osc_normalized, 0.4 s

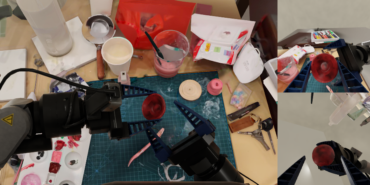R 310 -59 194, 67 65 35, -37 71 -60, 84. L 329 -38 207, 16 -97 -17, -99 -17 0, 58. Camera 136 -7 806, 35 0 -94, 0 -100 0

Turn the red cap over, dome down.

[0.081, 0.073, 0.044, 0.003, -0.004, -0.005, -0.67, 0.000, 0.000, 0.000, 0.000, 0.000, 0.000, 0.67]
